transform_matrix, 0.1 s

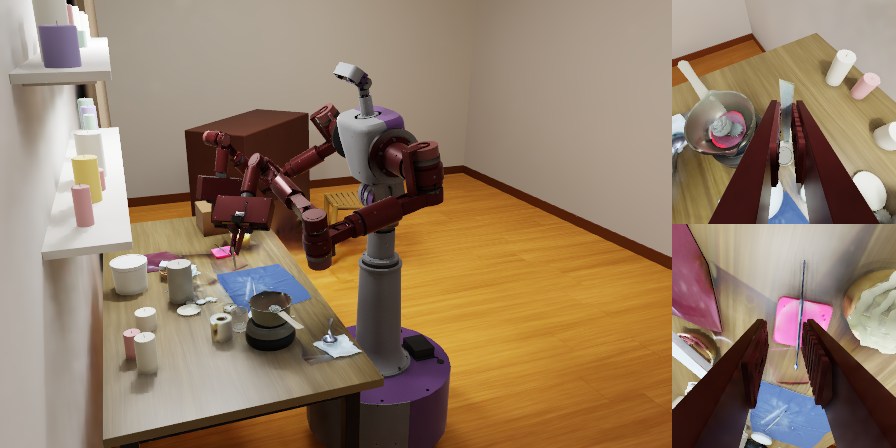R 536 -298 124, 18 17 -97, -94 -26 -22, 21. L 580 304 245, 38 66 -65, 86 -51 -1, 7. Base. Head 0 57. Camera 842 1824 873, -32 -88 -34, -94 34 0
right matrix: 0.288 -0.940 0.184 0.536 -0.951 -0.259 0.168 -0.298 -0.110 -0.223 -0.969 0.124; gripper: 0.021
left matrix: 0.335 0.862 0.382 0.580 0.555 -0.508 0.659 0.304 0.762 -0.009 -0.648 0.245; gripper: 0.007
base: 0.000 0.000 0.000
head: 0.001 1.000

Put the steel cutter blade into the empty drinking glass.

right matrix: 0.290 -0.939 0.184 0.536 -0.951 -0.260 0.168 -0.297 -0.110 -0.223 -0.968 0.124; gripper: 0.022
left matrix: 0.308 0.866 0.395 0.584 0.558 -0.500 0.662 0.304 0.770 0.017 -0.638 0.238; gripper: 0.002
head: 0.000 0.999
